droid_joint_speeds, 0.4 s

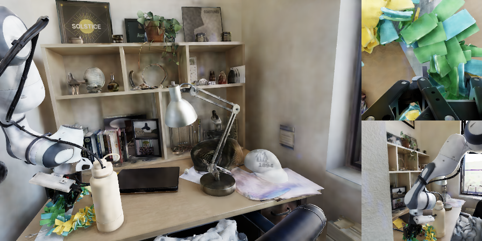R joints 22 25 13 -128 24 152 -11, 424 346 43, -14 26 -96, -35 89 29, 42. Camera 47 -392 490, 89 42 -19, 41 -91 -7

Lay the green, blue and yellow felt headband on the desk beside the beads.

[0.11, 0.12, -0.11, 0.18, 0.08, 0.06, 0.50, 0.95]
